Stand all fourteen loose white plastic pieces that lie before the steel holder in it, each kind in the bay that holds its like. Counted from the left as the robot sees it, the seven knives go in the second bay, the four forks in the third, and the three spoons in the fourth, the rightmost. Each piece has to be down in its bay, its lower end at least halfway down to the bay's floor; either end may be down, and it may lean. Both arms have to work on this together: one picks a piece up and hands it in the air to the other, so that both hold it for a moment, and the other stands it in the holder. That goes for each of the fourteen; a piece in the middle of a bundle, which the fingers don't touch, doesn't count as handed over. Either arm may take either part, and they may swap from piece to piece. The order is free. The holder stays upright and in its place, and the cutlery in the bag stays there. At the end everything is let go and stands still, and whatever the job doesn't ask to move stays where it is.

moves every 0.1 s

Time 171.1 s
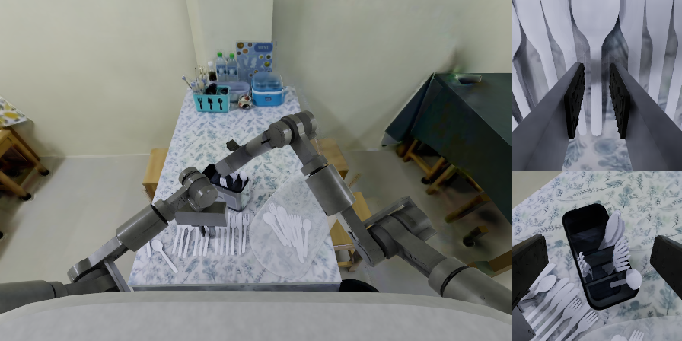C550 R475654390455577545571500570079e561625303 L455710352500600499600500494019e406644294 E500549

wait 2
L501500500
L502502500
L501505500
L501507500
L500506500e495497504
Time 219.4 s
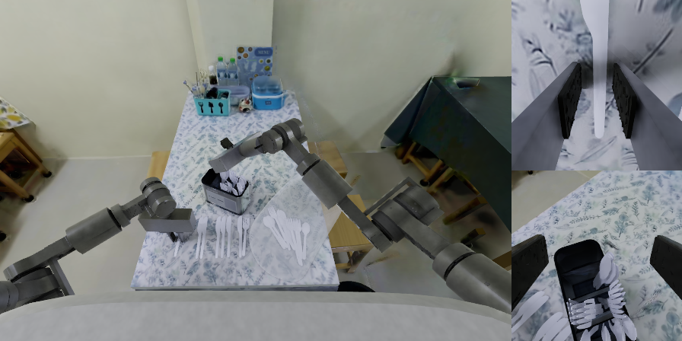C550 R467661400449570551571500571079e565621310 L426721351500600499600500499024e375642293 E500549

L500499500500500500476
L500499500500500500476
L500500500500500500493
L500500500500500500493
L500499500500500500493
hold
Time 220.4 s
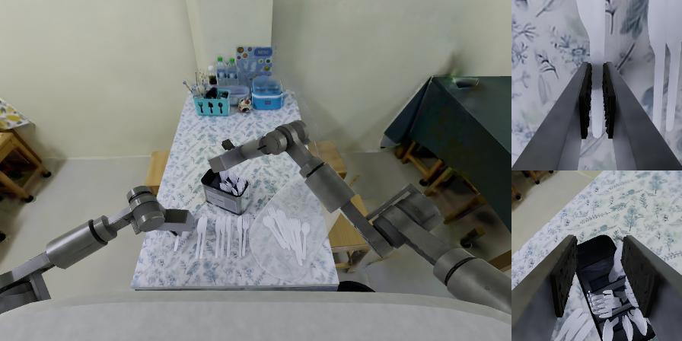C550 R467659395445570547575517564031e567625307 L429708353506597522599496491008e367644286 E500549

R506495478483511516495 L521454512516522487493e470496484
R506494476482511517500 L527459514510527485493e471487498
R507494476482511517500 L529459516508528484493
R507495476482512517500 L528459516508529484493
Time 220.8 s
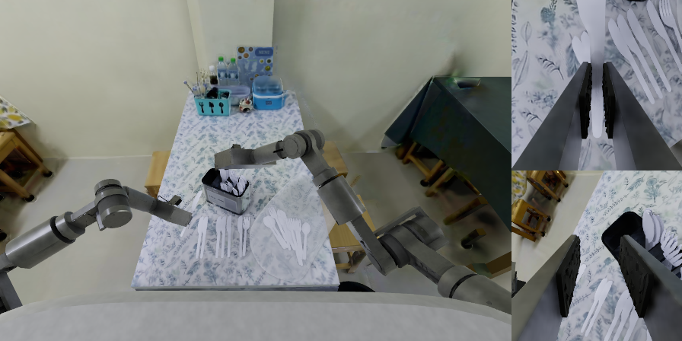C550 R469656385435565539576551540029e570633300 L442691358540588527583478448008e355638286 E500549

R507495477482511516500 L528458517508528484493
R506495478483510515500 L528458515507528484493
R504496484489508510500 L521467513505520488493
R503499489493505506500 L515477509503513492493
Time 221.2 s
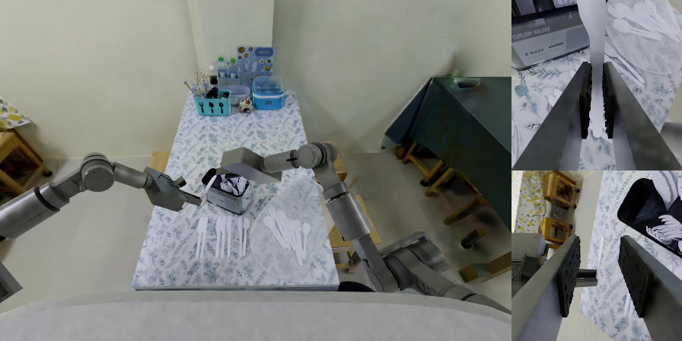C550 R471655377428560535568571519029e571640293 L451677364563576517556471422008e348627294 E500549

R493506499497502503500 L508488505502507496493
R484513507e498495506 L501497501
R483515510e498492509
R481513510
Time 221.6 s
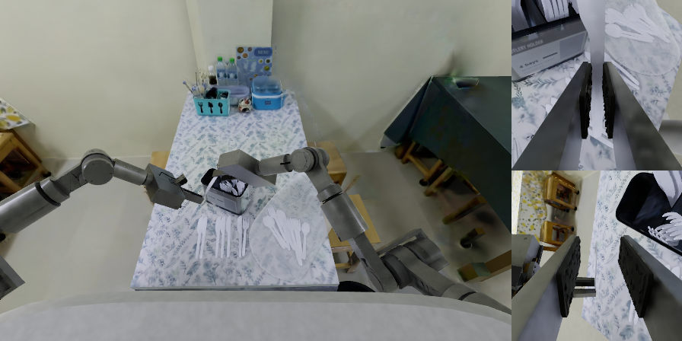C550 R467660379428560535567573514029e571639293 L453675365566574514550471418008e349626296 E500549

R490506506500500500471
R497500500500500500471
R500500500500500500492
hold
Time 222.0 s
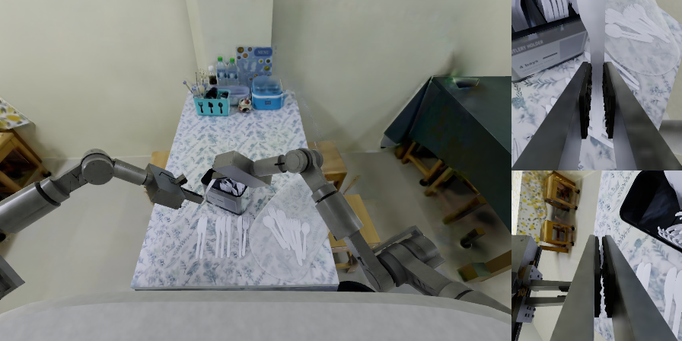C550 R464662379427560534567573514002e568638294 L453675365566574514549471418008e349626296 E500549

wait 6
R500499500500500500507 L500499500500500500517
L500499500500500500517
R498487503505498497500 L494492499500500500506
R495474507511495493500 L487485497
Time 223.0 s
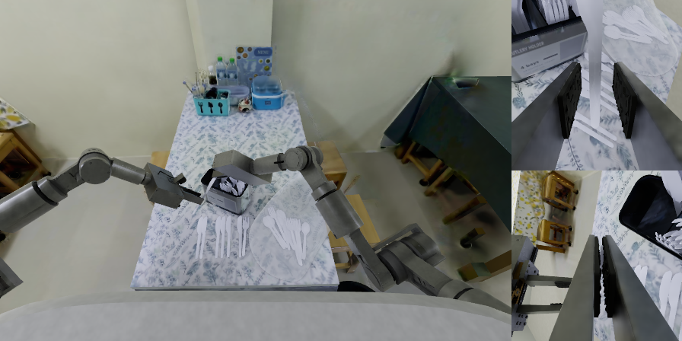C550 R464661380428560535568571517002e568637295 L453673365567573514549470418024e348625295 E500549

R491458511519491486500e499474528 L484483497
R488444512525489482500e495465534 L484483497
R487447511528488481500 L491490498
R488456509528488481500 L498497500
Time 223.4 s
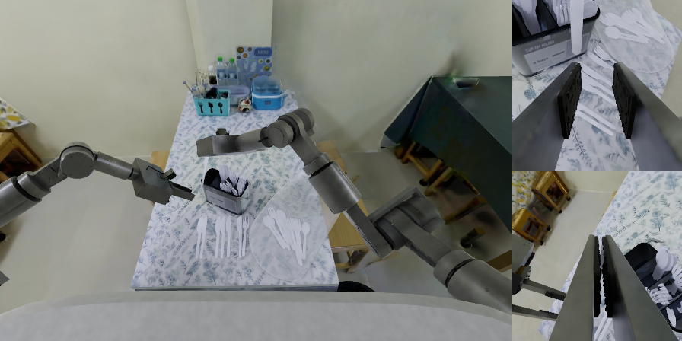C550 R460639386437562547577541549002e567624307 L446667364567573515550471418024e343622294 E500549

R491474511526489482500
R493488513525490482500
R496496510519492487500e494499498
R498502507512494491500e494506493
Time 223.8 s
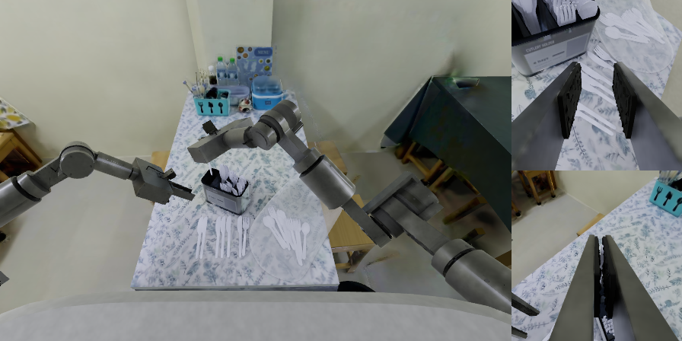C550 R457632390444558559572499569002e564619311 L446667364567573515550471418024e343621294 E500549

R500511504505498496500
R501516502
R501529501
R502540502
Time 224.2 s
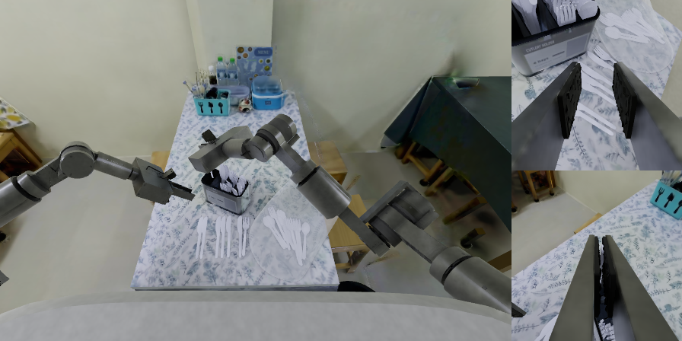C550 R456642391445557561570493571002e564624307 L446667364567573515550471418024e343621294 E500549

R503551502e502523480
R504557503e501524478
R503558501 Le496495501
R503553501 Le496494501
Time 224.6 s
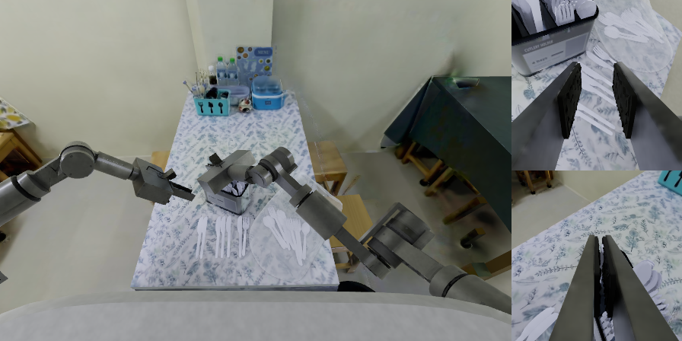C550 R457667392445558560571493571002e565632299 L447667364567573514550471418024e342621295 E500549

R502536501
R501520500
R500508500500500500514 L504507497497494503495
R500502500500500500507 L507515494494489507495
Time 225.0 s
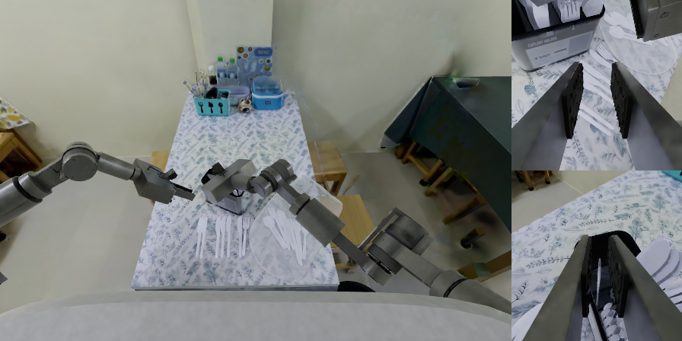C550 R458675392445558560571493570010e565634298 L447669364563576516557470423020e345622296 E500549

R500490500 L512526489490483513500
R501481500 L516536486487476517500
R510472509494500498540 L519537484486475518500
R521467518488501496540 L520537484485474519500
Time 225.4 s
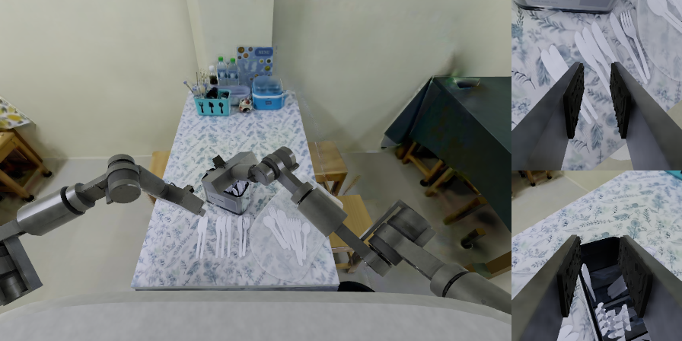C550 R461667394447563556570496571038e565630302 L453685357534593516587475458020e364630301 E500549

R519473518490501497540 L520537484486474519500e584529507
R514485513492500497531 L521536484486475518500e589527499
R507494506496500498515 L519542483486477515500
R501497502 L515545487489481513500
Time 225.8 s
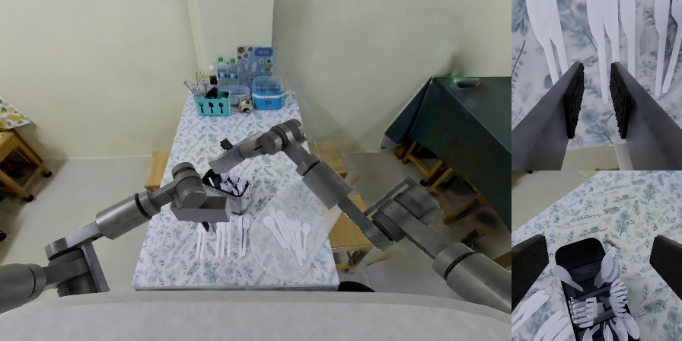C550 R467661400450570551571500571079e566621310 L460703350505600503600495497020e395638302 E500549

L505539493494490508500e537511488
Re495502495 L500530498e517513483
Re494502495 L499521499
L502512500
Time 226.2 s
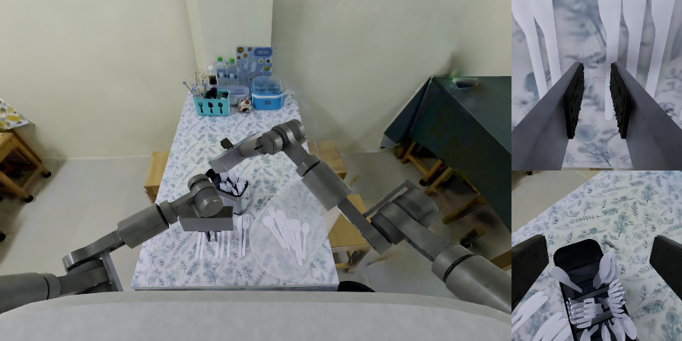C550 R467661400450570551571500570079e565622309 L460715349499600499600501502019e403642298 E500549

L503507501
L502504501
L502503501e507503495
L502503501e508503495
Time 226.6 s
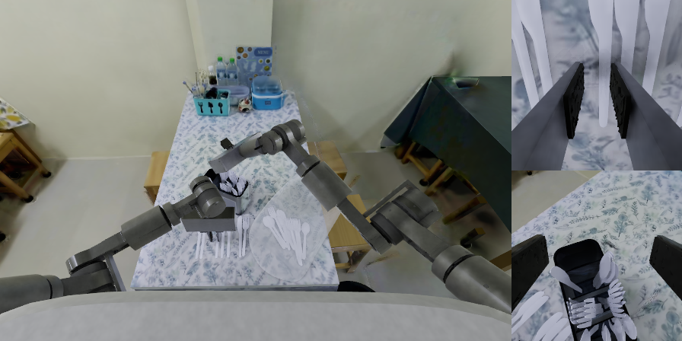C550 R467661400450570551571500570079e565622309 L461716349500600500600500502020e405643297 E500549

L503502501
L502501501
hold
Re496501497
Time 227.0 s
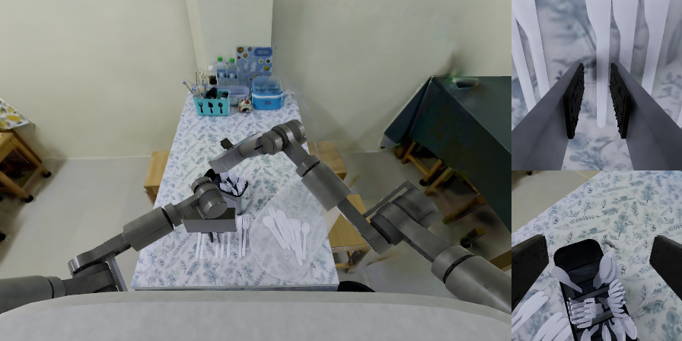C550 R467661400450570551571500570079e565622308 L462717349500600499600500502019e406643296 E500549

Re496501497
hold
hold
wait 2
L501503501500499500500
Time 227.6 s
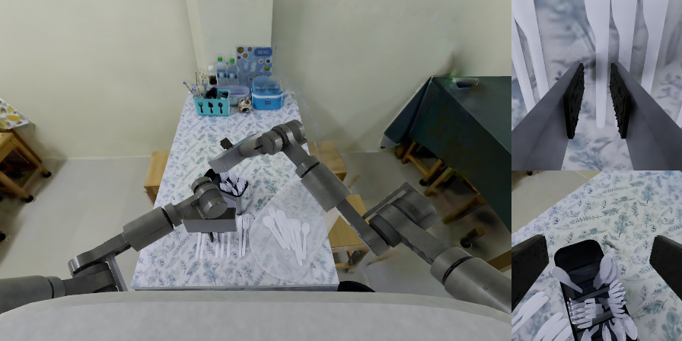C550 R467660400449569551571500570079e564623308 L462718349500600500600500502019e406643296 E500549

L501506501
L501506500
L500506500
L500505500
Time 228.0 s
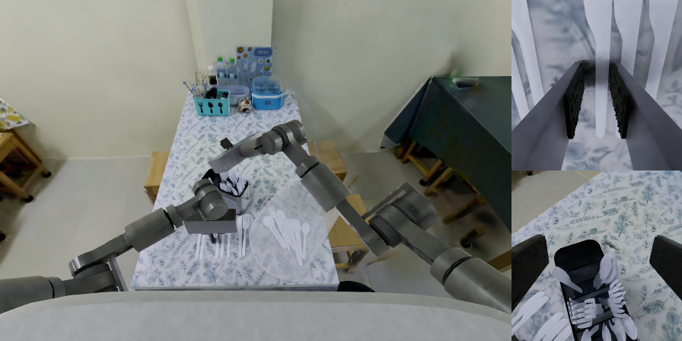C550 R467660400449569551571500570079e564623308 L462720349500600500600500503019e407643296 E500549

L500502500
hold
hold
L500500500500499500480
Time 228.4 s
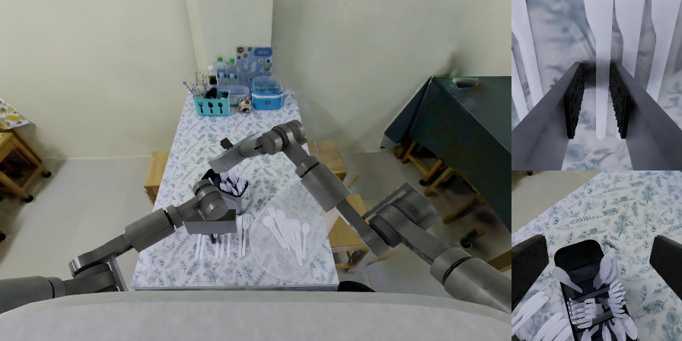C550 R467660400449569551571500570079e564623308 L462721349500600500600500503014e407643296 E500549

L500500500500499500480
L500500500500500500493
L500500500500500500493
L500500500500500500493
hold
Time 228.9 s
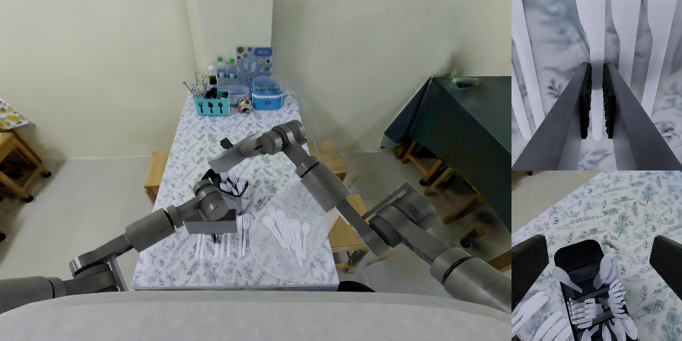C550 R467660400449569551571500570079e564623307 L463721350500600500600500503008e406644295 E500549

R501498497497502503460 L497489494506500500493
R502498493494504505460 L494480489512500501493
R504496486489507510469 L490464489518507496493
R505494481485509514484 L488449492523514492493e457524456
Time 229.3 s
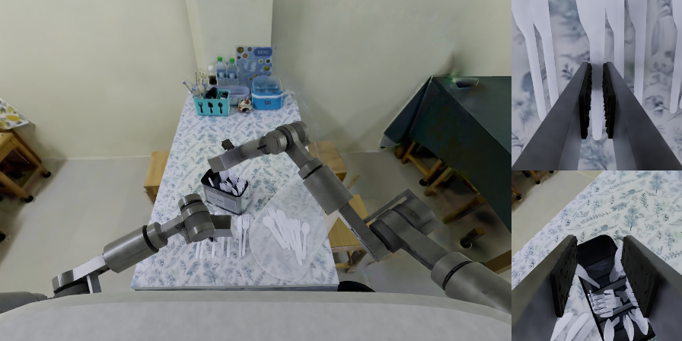C550 R467659395445570546575517564031e565626305 L460708347506597522600495495008e394649287 E500549

R507495478483511516495 L486451502517522488493e453512469
R507495476482512517500 L491454511510528485493
R507495476482512517500 L489455520509529485493
R507494476482512517500 L489457522508530485493
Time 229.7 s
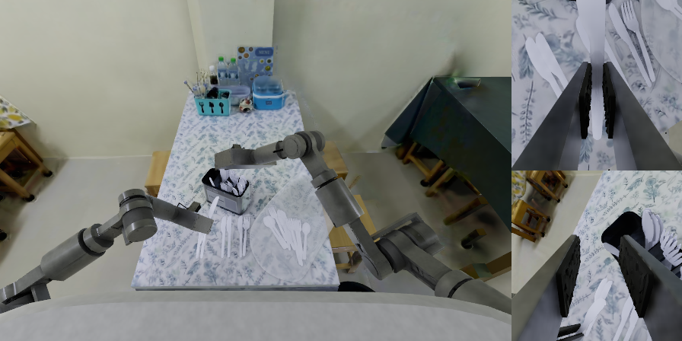C550 R469657386436566540576548544029e567633299 L457691350534589529588480456008e373648282 E500549

R506495477482511516500 L489461529508530485493
R506496478483510515500 L490464534508530485493
R504496484489507511500e510512489 L491474529506521488493
R503497490493504506500e511507496 L493483521503513492493e490480514
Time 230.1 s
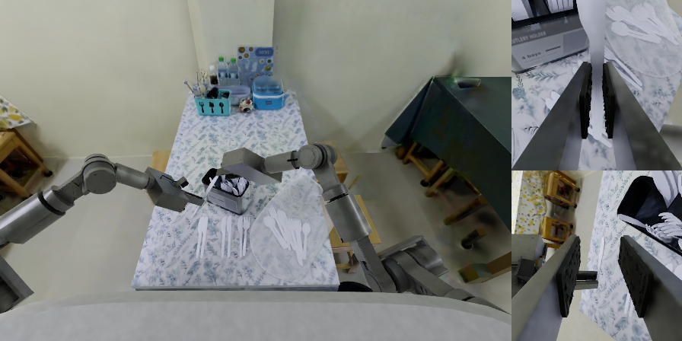C550 R471655376428560534568571518029e570640291 L453676363563576518556472422008e352632292 E500549

R494505500497502503500 L498491511501507496493
R484512508 L501497502
R481515509
R480514508e495491508
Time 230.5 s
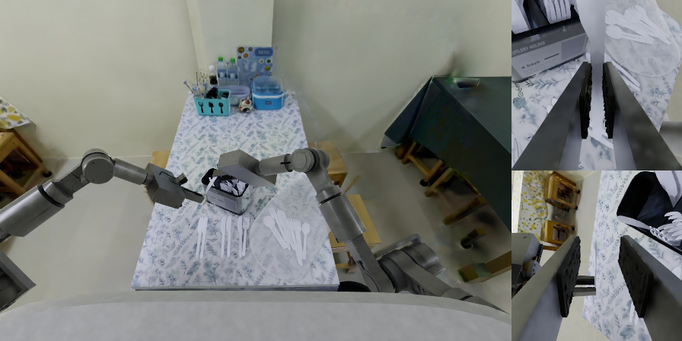C550 R466661379427559534567573515029e568639292 L453675365566573514550471419008e352630294 E500549

R489507504500500500471e500494507
R498500501500500500471
R500499500500500500492
hold
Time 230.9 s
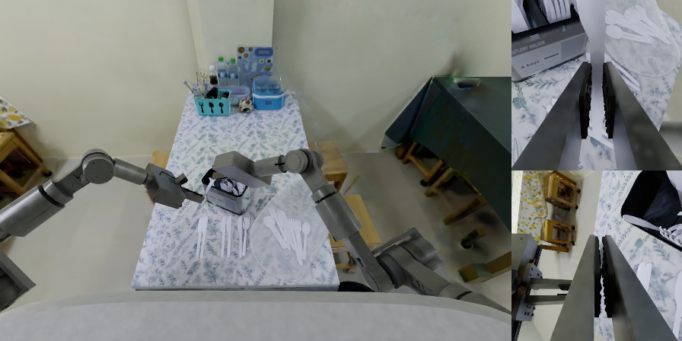C550 R464662379427559534567573515002e568638293 L453675365566573514550471419008e352630294 E500549

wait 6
R500499500500500500507 L500500500500500500517
L500499500500500500517
R498487505505498496500 L493492498500500500505
R496474510511495492500 L487485497
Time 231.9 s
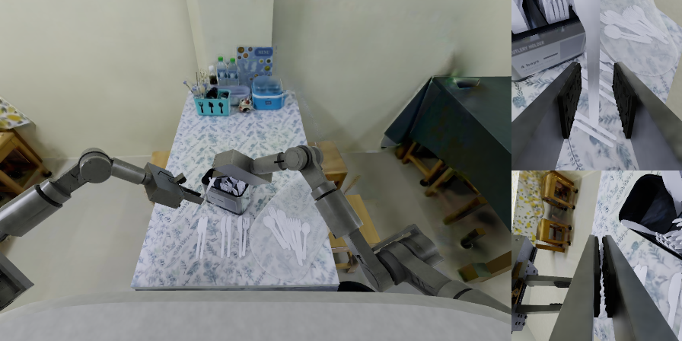C550 R464659381429561536569569520002e567636296 L452673365567573514550470418024e351629294 E500549

R493456514519491487500e500473530 L484483497
R490444516526489482500e497465535 L484483497
R489447516528488481500 L491491498
R489456514527488481500 L497497500
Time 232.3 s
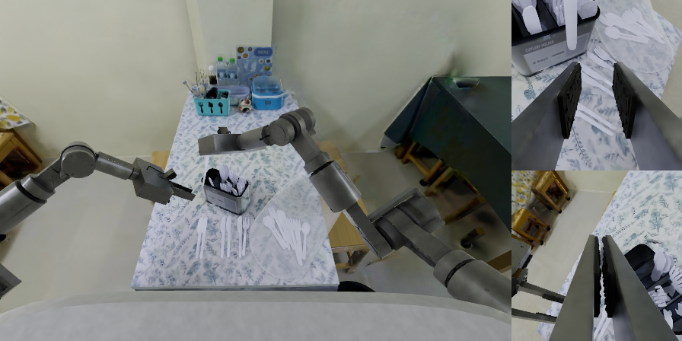C550 R460637388438562548577535553002e566624308 L447667364567573514550471419024e346626293 E500549

R493474516526489482500
R496489517525489482500
R498498514519492487500e495498499
R500502511513495491500e494505494
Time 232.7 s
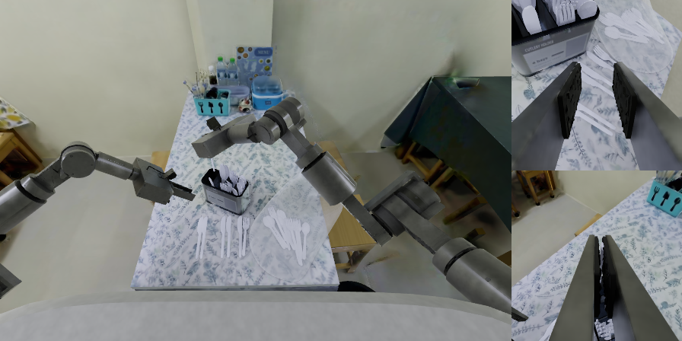C550 R459633395445558560572497569002e565619311 L447667364567573514550470419024e346626293 E500549

R500511504505498496500
R501517501
R502530501
R502540502
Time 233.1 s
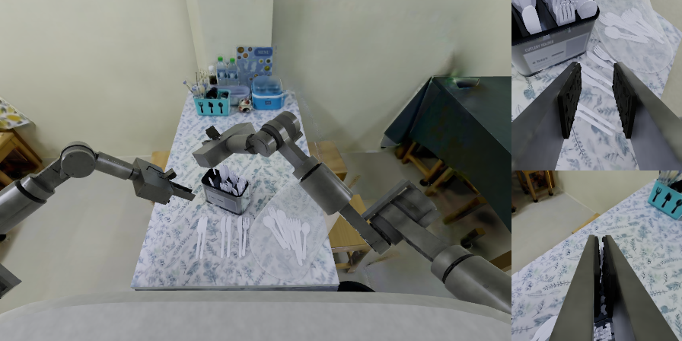C550 R458642395445557560571494571002e565623307 L447667364567573514550470419024e346626293 E500549

R503551502e500522480
R503557503e499522479
R503557501
R503552501
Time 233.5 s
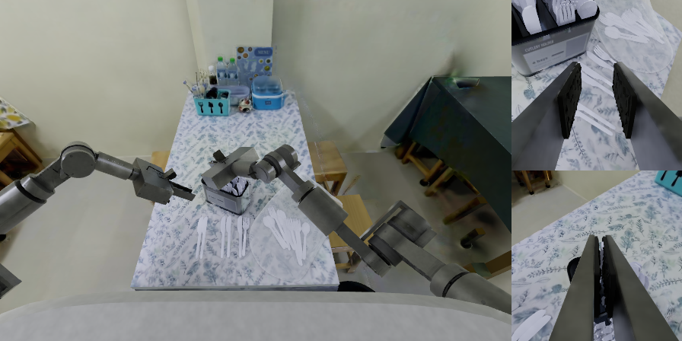C550 R460667396445558560571494570002e565632300 L447667364567573514550470419024e347626293 E500549

R502536501 L505508497497495503495
R500520500 L509516494494489507495
R500508500500500500514 L516526490491482513500e525510510
R500501500500500500507 L522535486487476517500e544516516
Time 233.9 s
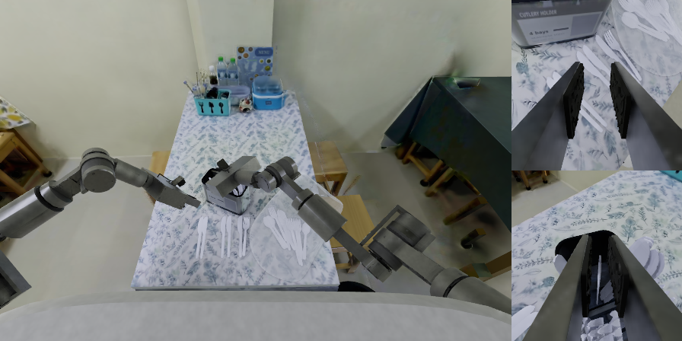C550 R461676397446558560571494570011e565633299 L451677360551584518572470437020e356630296 E500549

R500491500 L524536485486475518500
R500483500 L525536485485474519500
R508473504495500498540 L525536485485474519500
R515465507489500495540 L526535485486474518500e588516502
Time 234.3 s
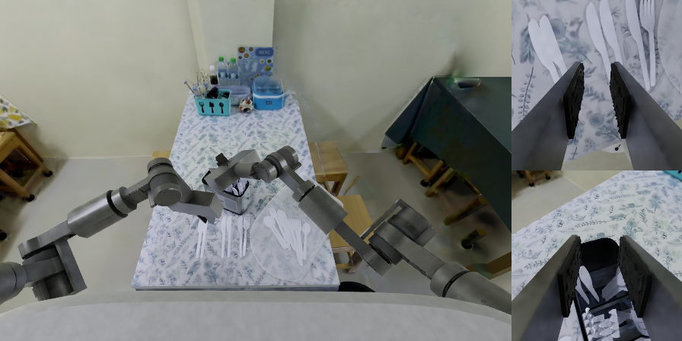C550 R462668397447563556570496571038e565630302 L460693354517598510597486479019e384636303 E500549

R513473507490500496540 L521540486488478516500e580516492
R511484506492500497531 L520546485488481513500
R506494503495500498516 L508540491493489507500
R501497502 L501530497499498501500
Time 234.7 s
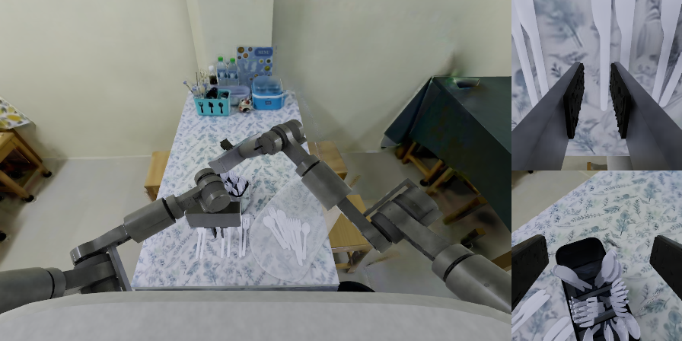C550 R467661400450570550571500571079e565622309 L466711349500600500600500502019e407640300 E500549

Re496502496 L499520500e506507490
Re496503495 L501511499e509505492
L503506499
L503505500
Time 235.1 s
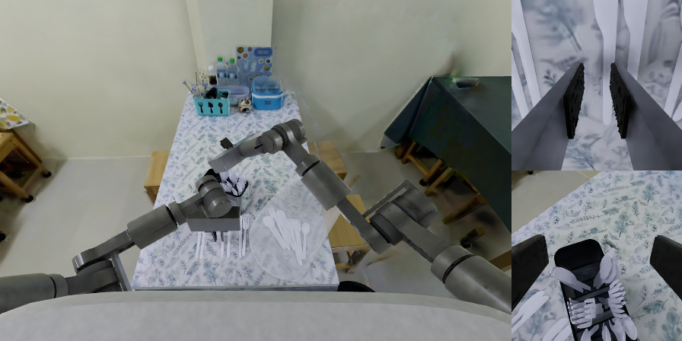C550 R467661400449570551571500571079e564622308 L466716349500600500600500502019e409642297 E500549

L503504501
L502502501
L502501500
L503501500
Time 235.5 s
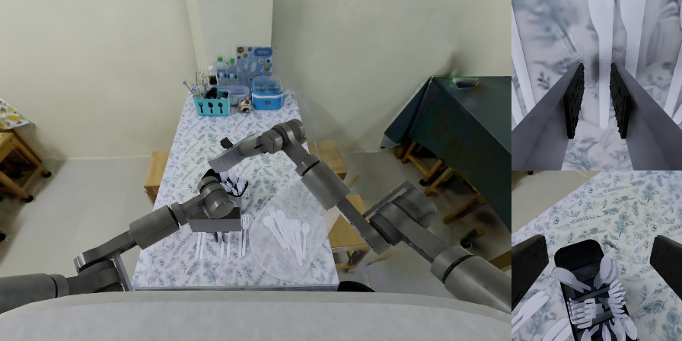C550 R467660400449570551571500571079e564622308 L466717349500600500600500502019e409642297 E500549

hold
hold
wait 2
L501503500
L503505500500499500500
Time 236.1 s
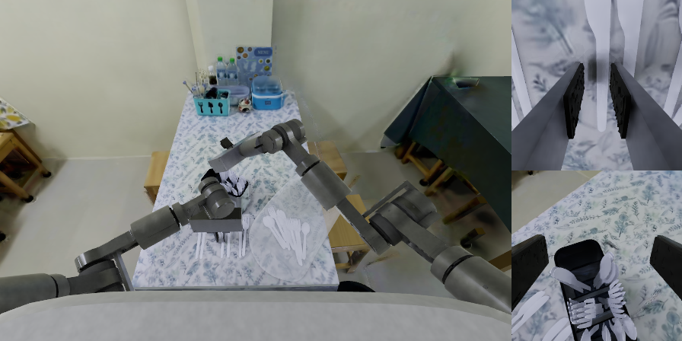C550 R467661400449570551571500571079e564622308 L467718349500600500600500503019e410642297 E500549

L502505500
L501506500
L500505500
L500502500
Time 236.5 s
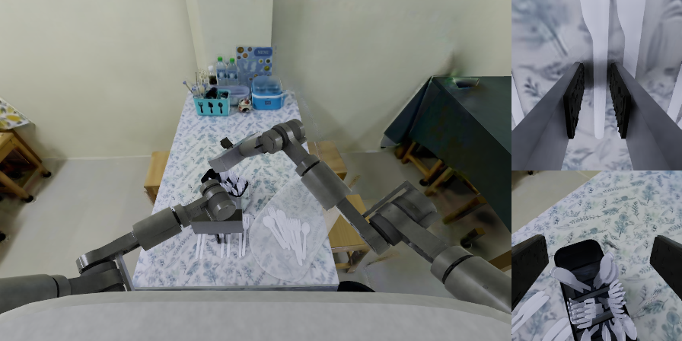C550 R467661400449570551571500571079e564622308 L467720349500600500600500503019e411642297 E500549

hold
hold
L500500500500500500480
L500500500500500500481
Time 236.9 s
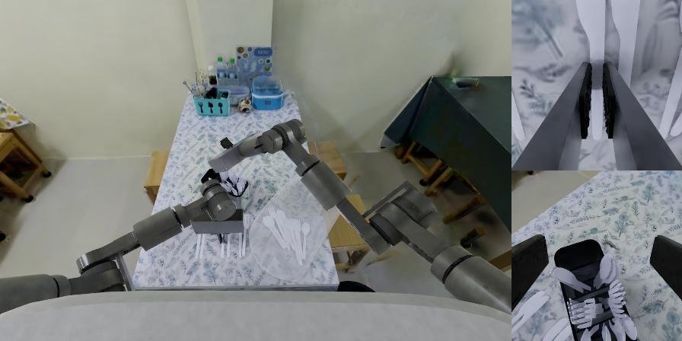C550 R467661400449570551571500571079e564622308 L468721350501600500600499503008e411642297 E500549

L500500500500500501493
L500500500500500500493
L500499500500500500493
hold
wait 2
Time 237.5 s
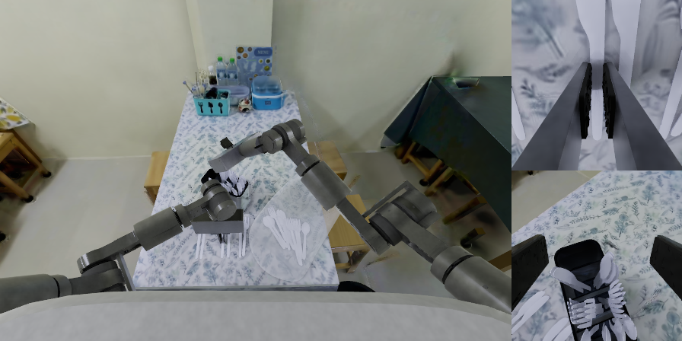C550 R467661400449570551571500571079e564622308 L468721350500600500600500503008e410643296 E500549

R500498496498502503460 L497490495506500500493
R501498493495504505460 L494480490512500500493
R504496486489507510468 L488465489518508496493
R506494480485510514484 L485450492523515492493e456527456
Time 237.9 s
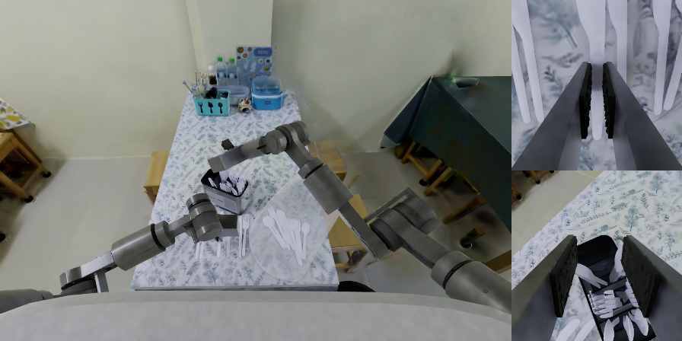C550 R466659396446570547574513566033e565624306 L466711347504598517600496498008e401648290 E500549

R507495478483511516495 L482451502517522488493e451515468
R506495476482511517500 L484455511509528486493
R507494476482512517500 L483455520508529485493
R507494476482512517500 L484456522509530484493e433472511
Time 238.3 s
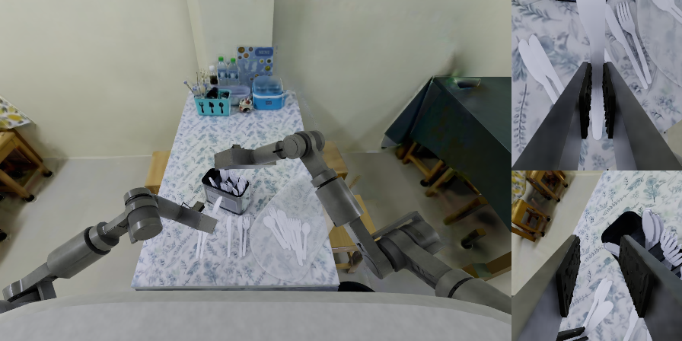C550 R469656384435565539576551540029e568634299 L459689351539588527584478451008e373646285 E500549

R506495477483511516500 L484460528509530485493e439465515
R506495478483511515500 L484464533508529485493
R504496484488507511500e508511489 L487474528505521488493
R502498490493504507500e510507495 L491482522503513492493
